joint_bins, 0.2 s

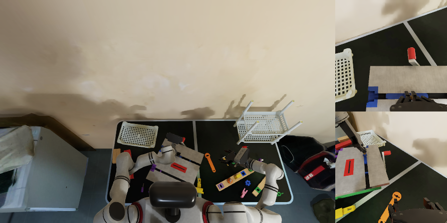R joints 1 88 -65 -80 -96 -86 106, 344 -337 151, 47 52 -71, 78 -63 6, 63. L joints -69 -113 123 80 140 86 -231, 375 -24 116, 32 -13 -94, -40 -92 0, 8. Camera -12 21 1329, 50 0 -87, 0 -100 0

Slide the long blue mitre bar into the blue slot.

128 128 128 128 128 128 128 255 123 128 132 126 124 125 123 0
